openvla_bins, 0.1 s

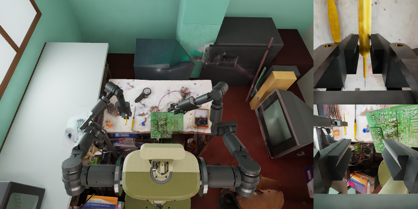R 101 42 1216, -58 28 77, 81 32 50, 40. L -233 98 1463, 0 50 87, -100 -6 3, 13. Camera 1375, 1 -49 -87

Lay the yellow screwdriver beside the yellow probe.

128 128 128 128 128 128 137 128 129 128 128 128 128 0
